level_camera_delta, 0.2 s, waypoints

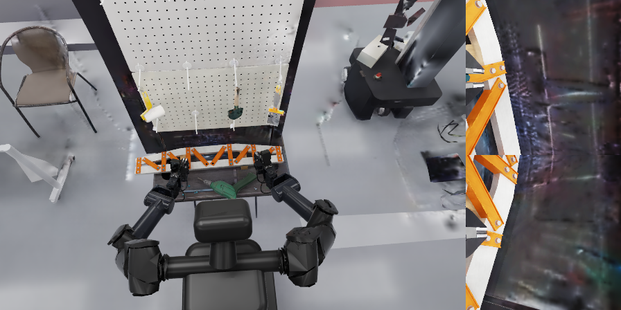R 117 1337 747, -28 39 88, 95 0 31, 0. L -261 1337 710, 16 36 92, 98 2 -18, 9. Camera 1452, -1 87 49, 100 1 0

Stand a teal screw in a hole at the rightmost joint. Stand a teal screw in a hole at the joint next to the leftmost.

R497512502515517505500 L507513504513485497491
